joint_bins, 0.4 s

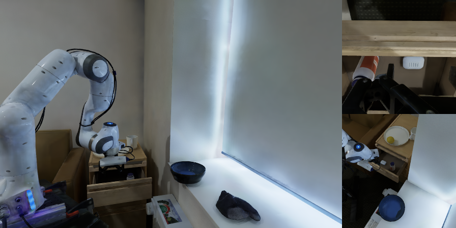R joints -14 38 18 -143 -12 189 -44, 469 109 180, 16 22 -96, -81 59 0, 79. Camera -203 -854 715, 78 61 -14, 62 -79 1

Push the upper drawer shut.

107 152 122 126 114 153 110 225
